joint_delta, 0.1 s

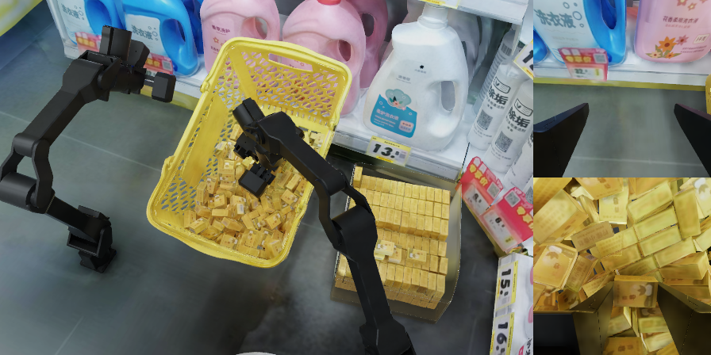R joints 55 126 118 -64 17 -23, 329 28 131, 42 7 -91, 88 -27 38, 38. L joints 1 70 73 -44 0 0, 352 357 277, 76 1 -65, 2 -100 0, 86. Camera -406 -253 1064, 58 24 -78, 38 -92 0

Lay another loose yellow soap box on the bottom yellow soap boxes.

R500500503497499498495
